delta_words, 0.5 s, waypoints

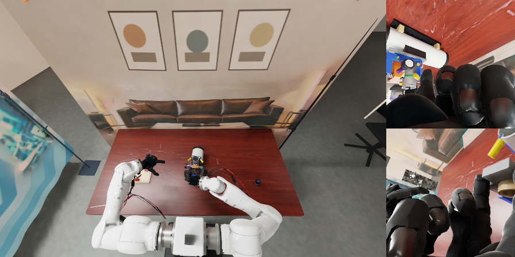R -13 1038 493, 14 35 93, 99 -6 -13, 25, tips -53 -136 168, -25 -166 160, -30 -151 102, -14 -149 95, -2 -130 70. L -266 1036 494, 39 91 -16, 38 0 93, 73, tips -58 112 204, -35 196 198, -1 133 118, 2 131 100, 14 126 83. Camera 1282, -1 77 63, 100 2 0

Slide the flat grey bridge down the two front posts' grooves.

R right 1 down 8 tipaway 0 close 8t500500500i500500500l500500500 L tipaway 0 open 2t500500500i501499500r500500500l500500500
